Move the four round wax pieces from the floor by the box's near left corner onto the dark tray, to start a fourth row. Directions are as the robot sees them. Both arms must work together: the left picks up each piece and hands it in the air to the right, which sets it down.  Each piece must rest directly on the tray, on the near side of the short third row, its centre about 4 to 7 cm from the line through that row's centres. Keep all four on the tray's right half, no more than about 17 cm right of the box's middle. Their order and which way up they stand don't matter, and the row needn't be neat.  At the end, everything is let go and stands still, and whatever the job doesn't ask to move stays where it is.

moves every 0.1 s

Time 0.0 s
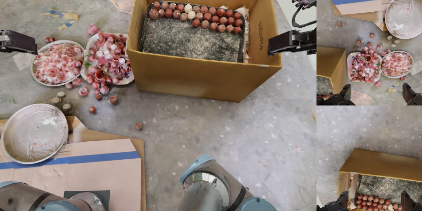C567 R571593325498589545400499497088 L417591323500588548400500500088

L503506500500500500467
L506513500499500500467
L518536499497501501467
L529558498496501501490
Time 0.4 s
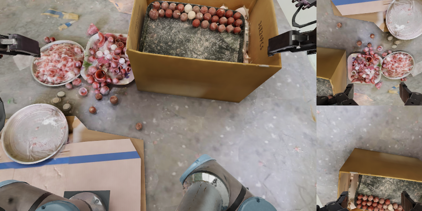C567 R571593325498589545400499497088 L419595323500588547400500500072

L541579497493502502475
L550593496491502503491
L556601495489502503500
L559605494488503503500
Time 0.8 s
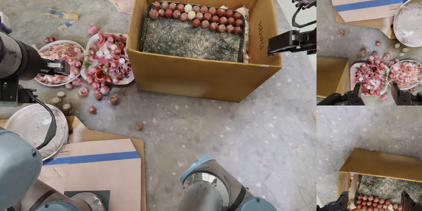C567 R571593325498589545400499497088 L430615322499592540400498502055

L561607494486503503500
L562608494486504503500
L562609493485504503500
L562609493484505502500
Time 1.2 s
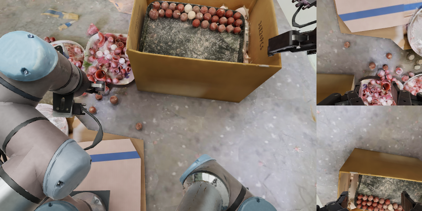C567 R571593325498589545400499497088 L445641321498596529400496505054

L561610493484505501500
L560611493484505501500
L557612493484505500500
L554613493485505500500
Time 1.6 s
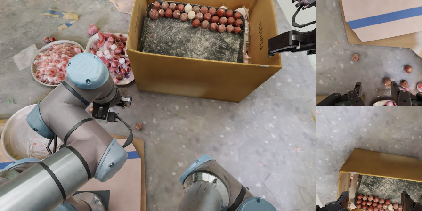C567 R571593325498589545400499497088 L460667320498599516401496510054

L549615493486505499500
L544617493487504499500
L535611494488504499500
L526605495490503499500
